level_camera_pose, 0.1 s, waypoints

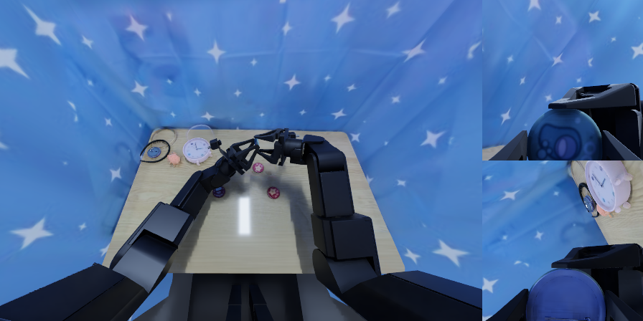R 58 408 299, -90 29 34, 9 87 -49, 48. L 44 410 296, 75 -50 44, 16 -50 -85, 48. Base. Camera 613, 1 87 50, 100 -1 0
R514602325410529534509587451048 L511602324575450544516450415048 B500500500

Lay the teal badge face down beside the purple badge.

R515602325410528534509586450005 L512603323576451543516450415068
